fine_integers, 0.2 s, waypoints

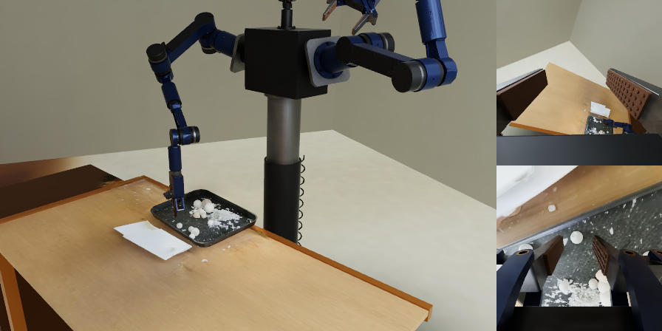R 409 -132 60, 0 1 -100, -34 -94 -1, 42. L 329 530 803, 79 1 -61, 31 -87 38, 75. Base. Camera 1233 1225 846, -62 -71 -34, -75 66 0
40853,-13221,6028,-30860,5452,-30,4155,32857,53000,80268,25535,6778,12529,7491,0,0,0

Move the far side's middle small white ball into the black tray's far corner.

40835,-13201,5867,-30860,5452,-30,4235,32856,52994,80196,25538,6767,12541,7491,-2,-6,3
